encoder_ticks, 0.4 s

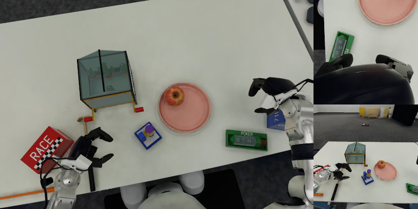R joints -40 -81 49 26 7 3 27, 323 -336 146, -8 35 -94, 100 1 -8, 44, tips -21 56 132, -22 107 126, -47 35 52. L joints 1 63 -14 -26 -29 31 -9, 269 142 115, -6 -86 -51, 100 -7 1, 36, tips 21 62 133, 18 101 131, 49 36 55. Camera 181 6 755, 30 -5 -95, -18 -98 0
1594,1124,2610,2346,2130,2079,2351,44,-21,56,132,-22,107,126,-47,35,52,2058,2762,1886,1752,1723,2406,1944,36,21,62,133,18,101,131,49,36,55

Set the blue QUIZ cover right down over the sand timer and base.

1606,1081,2620,2458,2051,2025,2297,50,-21,56,132,-22,106,126,-47,35,52,2058,2762,1886,1752,1724,2406,1945,42,21,62,133,18,100,130,49,36,55
